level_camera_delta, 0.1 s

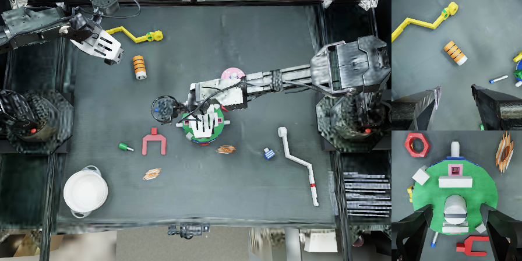R 21 924 258, -1 100 -1, 6 -1 -100, 66. L -228 809 405, 25 96 15, 85 -14 -50, 40. Camera 990, 0 97 24, 100 0 0

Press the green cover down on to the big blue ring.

R503514501500500498501 L500500500500500500501
